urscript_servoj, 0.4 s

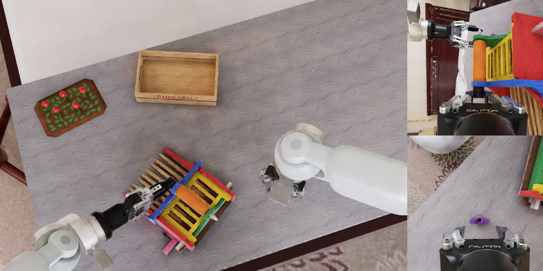R joints 44 34 -89 106 2 1 -70, 421 -240 155, 1 0 -100, 66 75 1, 64. L joints -38 -38 106 -101 16 -16 -30, 483 18 212, 36 -90 -23, -15 19 -97, 23. Camera 164 15 1458, 32 -8 -95, -25 -97 0
servoj([0.7633, 0.5951, -1.5487, 1.8587, 0.0341, 0.0106, -1.2187]) # right
rq_move(93) # right
servoj([-0.6654, -0.6627, 1.8467, -1.7651, 0.2844, -0.2713, -0.5185]) # left
rq_move(198) # left

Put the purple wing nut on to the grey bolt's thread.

servoj([0.7000, 0.6184, -1.5746, 1.8386, -0.0067, -0.0070, -1.1514]) # right
rq_move(90) # right
rq_move(255) # left
